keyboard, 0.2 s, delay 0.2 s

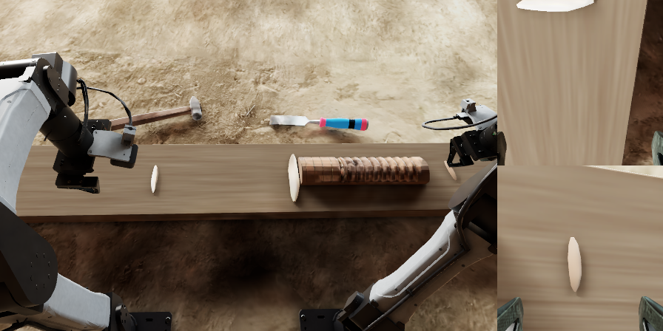R 538 584 350, 8 99 8, 98 -9 16, 76. L -286 547 291, 2 100 1, 2 1 -100, 96. Camera 1015, 3 88 48, 100 -4 0

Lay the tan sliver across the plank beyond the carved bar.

R> d1 f19 s2 k2 j2 x44 L> x1
